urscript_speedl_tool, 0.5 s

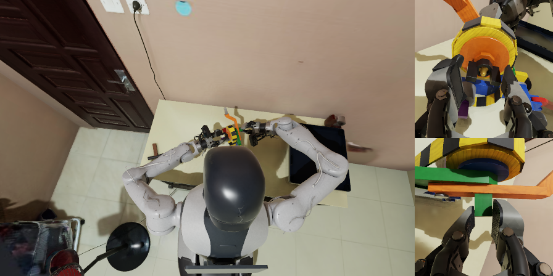R 203 1071 448, -87 48 15, -29 -73 62, 20. L 86 1075 404, 91 -3 41, 40 -21 -89, 44. Camera 1227, -1 94 34, 100 1 0

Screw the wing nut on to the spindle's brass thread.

speedl(in_tool([0.000, 0.000, 0.000, 0.00, 0.00, 0.00]), a=5) # right
rq_move(255) # right
speedl(in_tool([-0.002, 0.003, 0.000, 0.01, 0.00, 0.69]), a=5) # left
rq_move(255) # left
